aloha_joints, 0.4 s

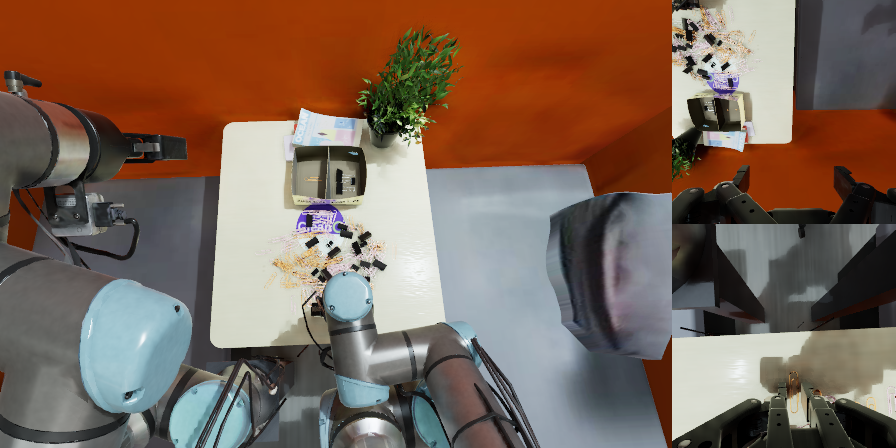R joints 98 -115 160 -134 -90 10, 177 -32 13, 0 1 -100, 5 100 1, 19. L joints 72 -126 112 -102 -82 -15, 372 244 423, 47 -1 -88, 2 100 0, 88. Camera 109 -3 871, 31 -3 -95, -4 -100 2
[1.251, -2.201, 1.947, -1.786, -1.437, -0.269, 1.00, 1.704, -2.015, 2.790, -2.344, -1.570, 0.181, 0.22]

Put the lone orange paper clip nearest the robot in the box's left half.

[1.251, -2.201, 1.947, -1.786, -1.437, -0.269, 1.00, 1.704, -2.015, 2.790, -2.344, -1.570, 0.181, 0.10]
